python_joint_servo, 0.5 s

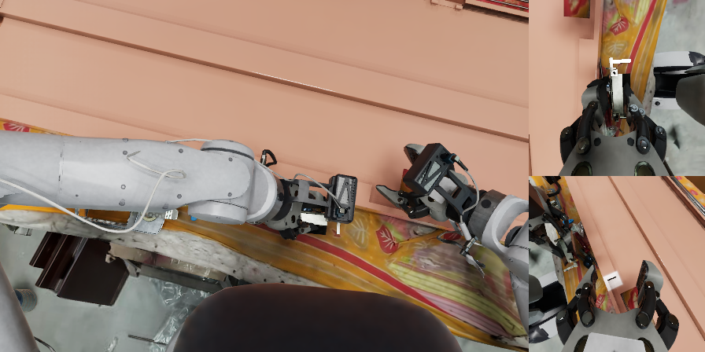R joints -79 -39 90 -123 -24 -30 55, 403 -161 171, 46 73 -51, 86 -51 5, 73. L joints 156 59 -152 -115 3 -9 -30, 317 -41 116, 2 -56 -82, -100 0 -2, 22. Camera 190 25 903, 23 3 -97, 13 -99 0
right.servo_j([-1.380, -0.675, 1.563, -2.155, -0.411, -0.525, 0.969])
right.gripper.move(0.073)
left.servo_j([2.725, 1.034, -2.652, -2.005, 0.048, -0.155, -0.516])
left.gripper.move(0.022)

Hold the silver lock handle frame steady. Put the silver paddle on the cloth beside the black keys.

right.servo_j([-1.488, -0.596, 1.760, -2.056, -0.296, -0.621, 0.962])
right.gripper.move(0.075)
left.servo_j([2.757, 1.273, -2.660, -1.853, -0.055, -0.105, -0.483])
left.gripper.move(0.000)
